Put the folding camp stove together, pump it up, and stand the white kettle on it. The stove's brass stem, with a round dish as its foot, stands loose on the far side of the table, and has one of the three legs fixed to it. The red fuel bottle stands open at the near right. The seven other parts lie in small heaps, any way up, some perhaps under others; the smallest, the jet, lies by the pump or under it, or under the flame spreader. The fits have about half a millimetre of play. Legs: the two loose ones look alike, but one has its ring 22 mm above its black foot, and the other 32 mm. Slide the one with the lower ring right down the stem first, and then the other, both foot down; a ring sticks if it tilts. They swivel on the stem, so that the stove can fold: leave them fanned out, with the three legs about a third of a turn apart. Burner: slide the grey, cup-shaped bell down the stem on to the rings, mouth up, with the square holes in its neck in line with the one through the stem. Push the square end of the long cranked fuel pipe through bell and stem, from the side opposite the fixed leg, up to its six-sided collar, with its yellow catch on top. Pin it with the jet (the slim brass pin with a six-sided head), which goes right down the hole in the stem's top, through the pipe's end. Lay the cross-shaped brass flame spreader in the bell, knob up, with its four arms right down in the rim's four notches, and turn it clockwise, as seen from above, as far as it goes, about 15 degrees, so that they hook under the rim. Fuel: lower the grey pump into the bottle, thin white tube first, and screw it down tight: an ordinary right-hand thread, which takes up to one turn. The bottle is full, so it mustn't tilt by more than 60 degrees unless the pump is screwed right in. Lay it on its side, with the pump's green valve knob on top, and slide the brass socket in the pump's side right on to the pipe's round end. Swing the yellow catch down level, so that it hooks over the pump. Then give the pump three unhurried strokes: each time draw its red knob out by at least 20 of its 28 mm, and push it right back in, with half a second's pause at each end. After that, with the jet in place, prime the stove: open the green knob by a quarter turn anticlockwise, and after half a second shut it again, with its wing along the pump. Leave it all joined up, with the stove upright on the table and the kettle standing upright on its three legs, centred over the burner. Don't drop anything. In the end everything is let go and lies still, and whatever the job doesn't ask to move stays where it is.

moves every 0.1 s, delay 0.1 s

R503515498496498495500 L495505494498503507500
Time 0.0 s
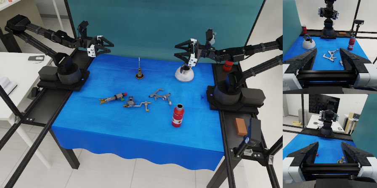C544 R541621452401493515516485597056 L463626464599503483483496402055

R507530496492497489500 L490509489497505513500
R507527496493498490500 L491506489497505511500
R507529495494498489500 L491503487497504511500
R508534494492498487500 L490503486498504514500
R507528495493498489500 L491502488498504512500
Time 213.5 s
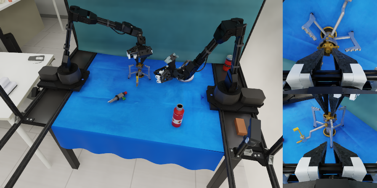C544 R520674479428532562565499576013 L498675496500600501404500470019

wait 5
L502499501
hold
hold
hold
hold
R502496495492497503500 L500487500
R503489491485495506500 L500475500
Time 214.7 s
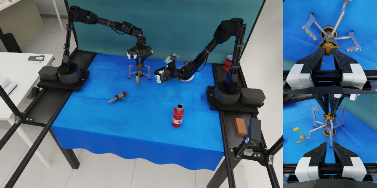C544 R520675477427533560564502577013 L498675496500600501404500471019

R507483488481494507500 L494476490500506499500
R508481489480494507500 L488481479499511498500
R508482487481494505500 L482491468498515499511
R508482487483495504500 L478499460497518500511
R506485490486496503500 L480503465498515500507
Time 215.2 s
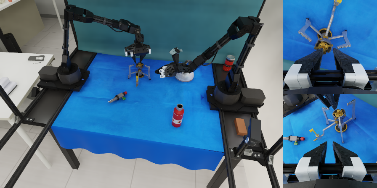C544 R522667471419541541555532577013 L493670489499600499401499486029

R507486489486496501500 L480504465498515499500
R508484487486496500500 L478506464498515500500
R507484487487496500500 L479504465498515500500
R507480485486496499500 L478505464498515500509
R507476484486496497500 L477506463497515500509
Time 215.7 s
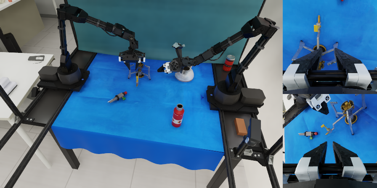C544 R525662464417549526551549571013 L486672475499600497400499508034

R505473485487496497500 L477506464497515500505
R505471482488498495500 L477506464498515501500
R506469481488499493500 L476507463498516501500
R506471483492499492500 L476506465498515501500
R506471481496499490500 L476506464498515501500
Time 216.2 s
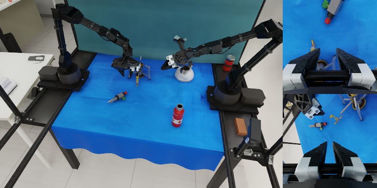C544 R529651456422561512554558561013 L477675460497600494405499531038

R505470478497500488500 L475507463497516501500
R505472480498501488500 L476507466497515501500
R502480488500500493500 L476507468498515501500
R499488496 L477507470498514501500
R498493500 L479507473498512501500
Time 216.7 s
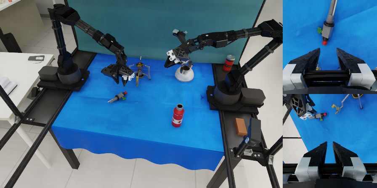C544 R532643449432572511563551558013 L469678446495600492414500552038

R497495500 L483505479499510501500
R496494499 L486506483499508501500
R497494499 L487509487499506501500
R497496499 L488510489499505501500
L488510491500505501500
